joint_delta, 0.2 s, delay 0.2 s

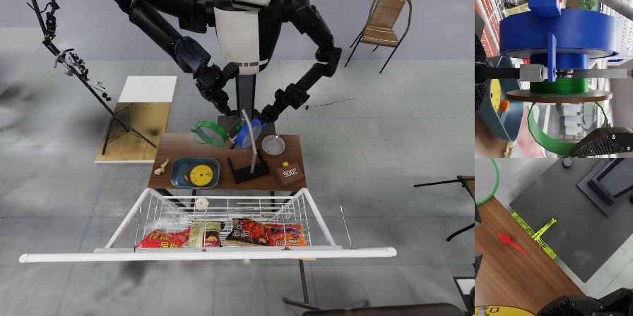R joints 44 -142 -40 -116 -40 4 58, 361 -117 263, -18 17 -97, 71 71 -1, 27. L joints -1 48 -49 -111 30 -17 2, 391 22 169, 68 -73 -5, -73 -68 0, 11. Camera 955 -73 953, -46 1 -89, 3 100 0

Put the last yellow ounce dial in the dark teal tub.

R626465420822385299673497 L500500500500500500500489
